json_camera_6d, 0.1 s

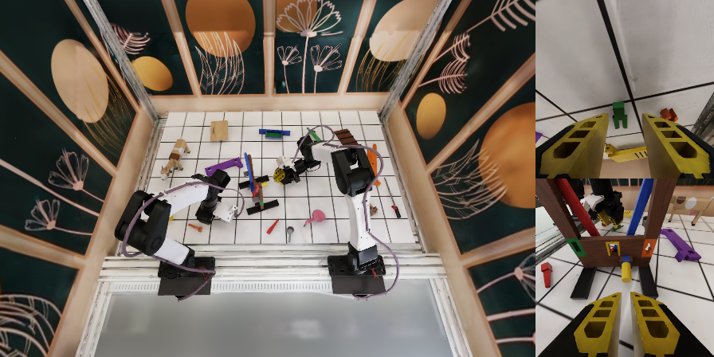R 36 3 1038, -86 46 22, -31 -82 49, 10. L -233 142 992, -19 47 86, -27 82 -51, 38. Camera 951, -1 -51 -86
{"right": {"position": [0.036, 0.003, 1.038], "rotation": [-0.405, -0.353, -0.844, -0.307, -0.817, 0.489], "gripper": 0.010}, "left": {"position": [-0.233, 0.142, 0.992], "rotation": [0.943, 0.330, 0.032, -0.269, 0.817, -0.509], "gripper": 0.038}}

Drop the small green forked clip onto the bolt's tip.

{"right": {"position": [0.036, 0.002, 1.038], "rotation": [-0.405, -0.353, -0.844, -0.307, -0.817, 0.488], "gripper": 0.009}, "left": {"position": [-0.233, 0.138, 1.004], "rotation": [0.948, 0.316, 0.033, -0.262, 0.838, -0.479], "gripper": 0.038}}
